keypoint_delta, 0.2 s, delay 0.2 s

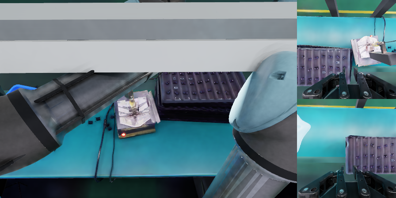R 417 510 568, 0 100 0, -100 0 -2, 30. L 63 508 510, 0 100 0, -100 0 -2, 29. Camera 758, 0 81 59, 100 0 0

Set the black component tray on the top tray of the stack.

R501478499496499501505499501 L499478499495501500504501500
